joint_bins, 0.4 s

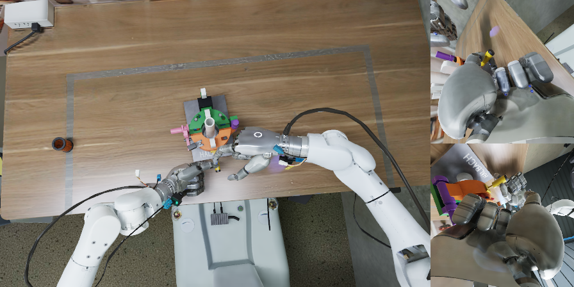R joints -42 -44 -32 -89 -1 41 36, 393 -2 143, -39 62 -68, -80 -59 -7, 45, tips -59 -133 237, -57 -187 236, -27 -142 136, -6 -143 132, 16 -145 128. L joints 57 41 18 -114 -91 58 29, 412 18 73, 10 -99 -1, 2 1 -100, 12, tips -44 158 223, -44 179 224, -21 153 128, -1 156 123, 20 157 118. Camera 347 29 888, 16 -2 -99, -11 -99 0

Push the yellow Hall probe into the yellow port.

128 128 128 128 128 128 128 127 128 128 128 128 128 128 128 128 128 128 128 128 128 128 128 128 129 129 127 127 127 129 0 128 128 128 128 128 128 128 128 128 128 128 128 128 128 128
